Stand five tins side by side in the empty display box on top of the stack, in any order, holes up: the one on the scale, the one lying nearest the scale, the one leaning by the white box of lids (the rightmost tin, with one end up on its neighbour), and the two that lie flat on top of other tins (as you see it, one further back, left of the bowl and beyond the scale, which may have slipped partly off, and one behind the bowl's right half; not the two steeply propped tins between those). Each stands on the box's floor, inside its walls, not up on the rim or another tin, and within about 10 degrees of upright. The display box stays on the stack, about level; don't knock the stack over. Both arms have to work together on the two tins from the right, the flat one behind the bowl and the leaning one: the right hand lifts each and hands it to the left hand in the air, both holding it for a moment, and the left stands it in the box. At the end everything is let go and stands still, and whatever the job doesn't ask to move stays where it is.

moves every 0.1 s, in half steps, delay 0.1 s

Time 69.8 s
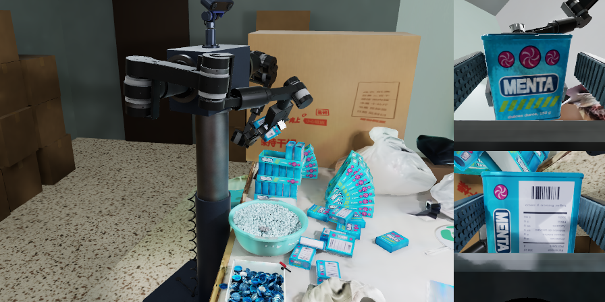C520 R545626645488573568419532451079 L539615647514445417416537461083 E500536

L503496493494488506500
L502496496496492505500
L506492491494492506500
L512486488491488508500
L507488493493492504460
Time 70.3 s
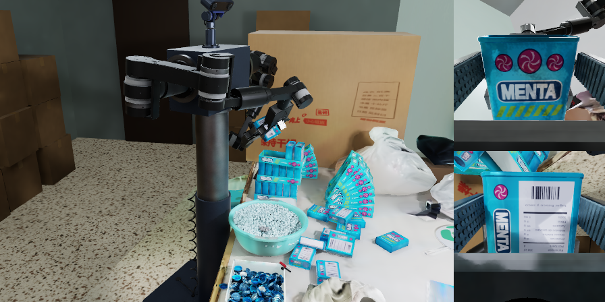C520 R545626645488573568419532451079 L540613645525442423418530451083 E500535

L502494499498498501460
L501498502500500500460
L500500500500500500460
L500500500500500500460
hold
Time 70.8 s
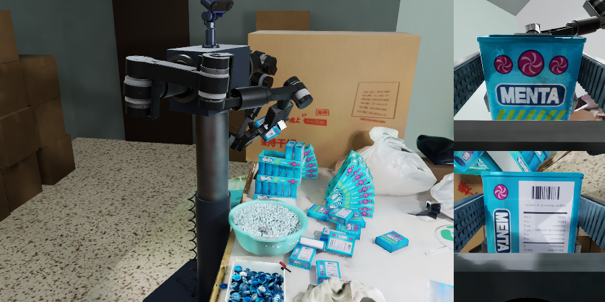C520 R545626645488573568419532451079 L540613645526441423419529450079 E500536

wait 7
R500498500500500500514
R500498500500500500506
R500500500500500500505
hold
hold
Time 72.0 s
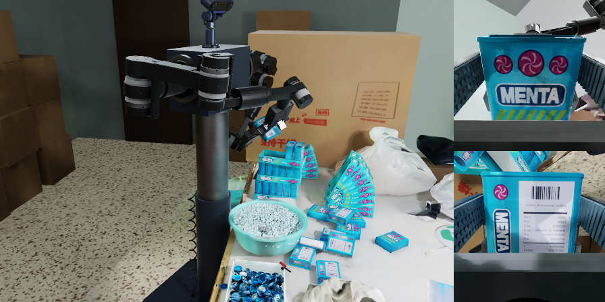C520 R545626645488573568419532451082 L540612645526441424419529450079 E500536

hold
R541514437488506496500
R636530269457524484500
R610520311467520488500
R630486209454532486500
R594484267462524491500
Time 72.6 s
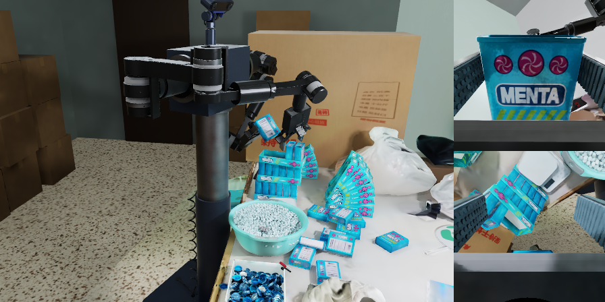C520 R569629600504589545414526456082 L540612645526441424419529449079 E500536

R595436171452540490500
R557446259465530493500
R533416227465536493500
R508412244469534495500
R503448367484520496500
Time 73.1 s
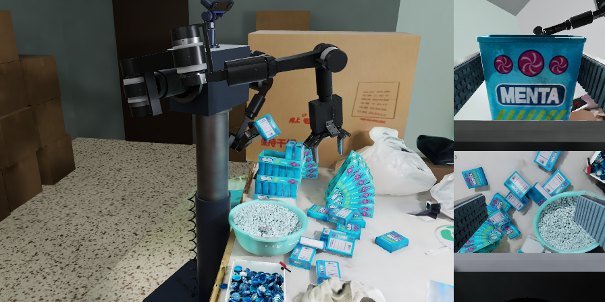C520 R584611527520598508405521479082 L540613645526441423419529449079 E500536

R499488479
hold
hold
hold
L509502506501494509490
L527514525504478533490
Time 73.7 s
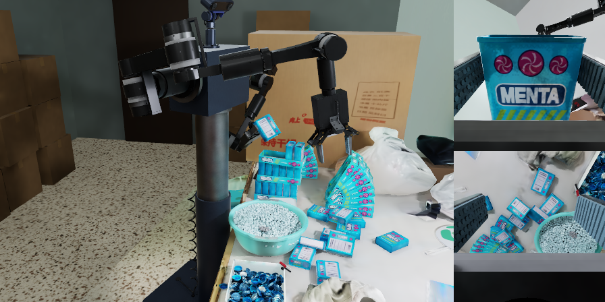C520 R583610524520598507404521480082 L541613645528443423419528449079 E500536

L545534550509464558490
L543554570515456566490
L528564577517458562490
L511548556512472542490
L501522525505490516490
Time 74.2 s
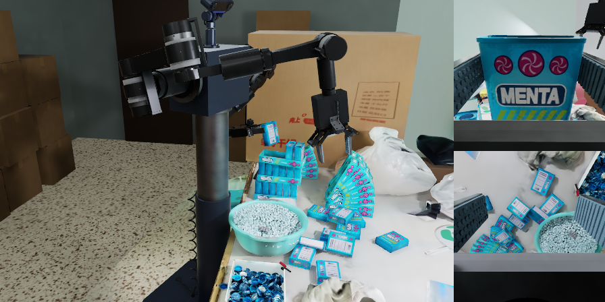C520 R583610524520598507404521479082 L549625661574477437435498424079 E500536

L500504504
hold
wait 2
L511508510502494503490
L535528537509480511490
L555550567513468518490
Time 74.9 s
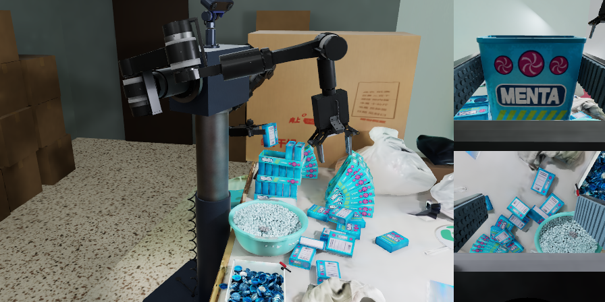C520 R583610525520598507404521479082 L553629665580483442441496420079 E500536

L558562584515462521490
L544556583517464520490
L524538558513478513490
L509516523505492504490
L502502503
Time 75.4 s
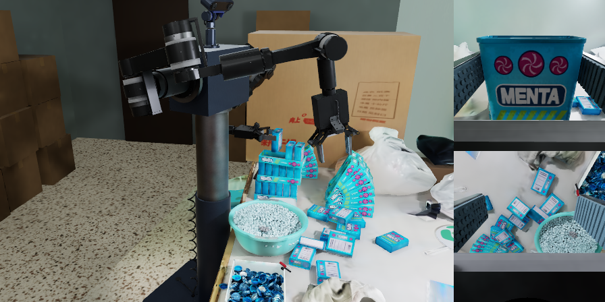C520 R583610525520598507404521479082 L563640682593500462462500407079 E500536

hold
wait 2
L513516494
L540544481498502497490
L546548479
L526522489
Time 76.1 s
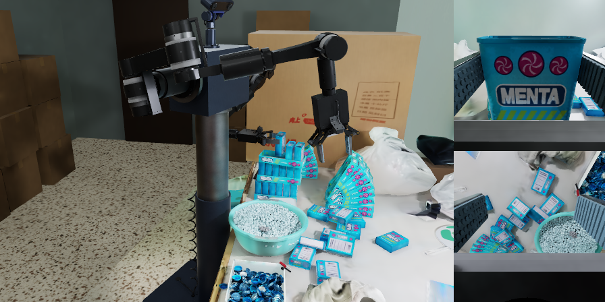C520 R583610525520598507404521479082 L569647679592498462462499408079 E500536

L506504499
hold
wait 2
L499514498
L500540500
L500542500
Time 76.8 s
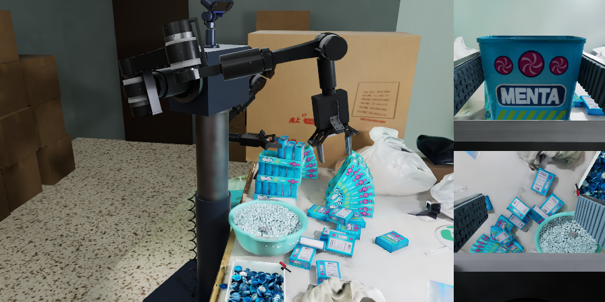C520 R583610525520598507404521479082 L569651679593498462462499407079 E500536

L500520500
hold
hold
hold
hold
L500500500499500498514
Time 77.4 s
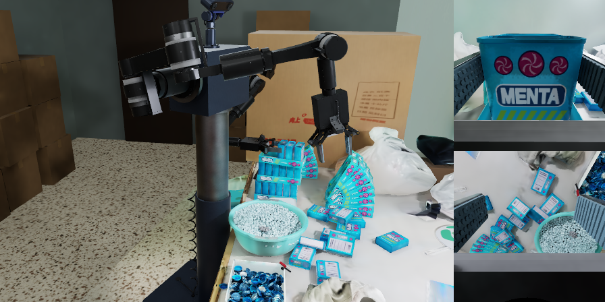C520 R583610525520598507404521479082 L569654679592498462462499408079 E500536

L500498500499500498506
L500498500500500500506
L500500500500500500505
hold
hold
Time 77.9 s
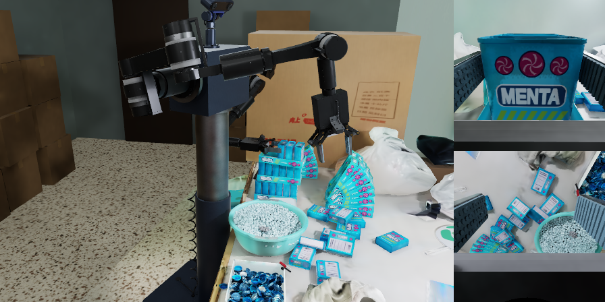C520 R583610525520598507404521479082 L569654679592497462462499408083 E500536

hold
L494498501
L483496506502500499500
L479496508
L489498505
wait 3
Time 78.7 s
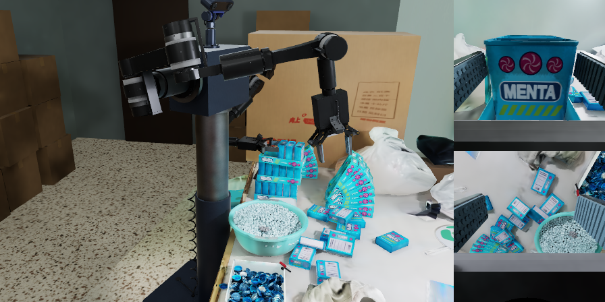C520 R583610525520598507404521479082 L567653680592497462462499408083 E500536

hold
L472488512502500499500
L408462537
L366438556
L391446548
L456476520
L490496503
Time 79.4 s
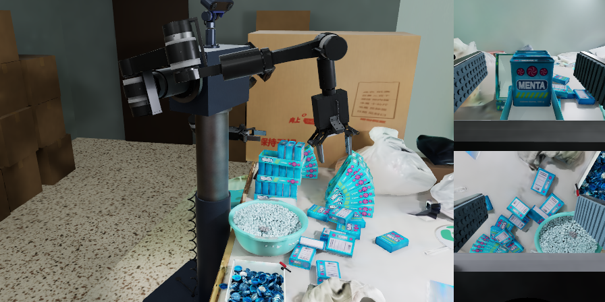C520 R583610525520598507404521479082 L544642690593497463463500407083 E500536

hold
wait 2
L506496494497502499500
L522486475487512494500
L539474448476528487500
L549460426470542481500
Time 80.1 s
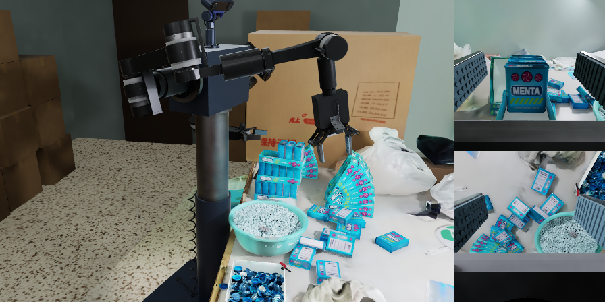C520 R583610525520598507404521479082 L548640684588489454453494412083 E500536

L549444412465554477500
L541432405467566473500
L525430406476576472500
L506436414487580471500
L489450427499580468500
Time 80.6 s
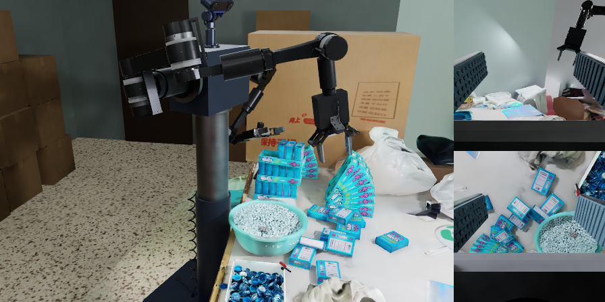C520 R583610525520598507404521479082 L556622659538457419408491462083 E500536

L480474447514578468500
L485500467527570467500
L493522485536558467500
L510540501542544465500
L524550513544530469500
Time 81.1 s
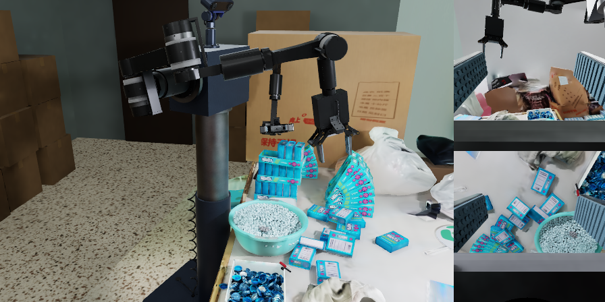C520 R583610525520598507404521479082 L553623650473479406404517523083 E500536

L539548518542520472500
L543542521535510476500
L540530520526504482500
L524516513515502491500
L510506505505500497500
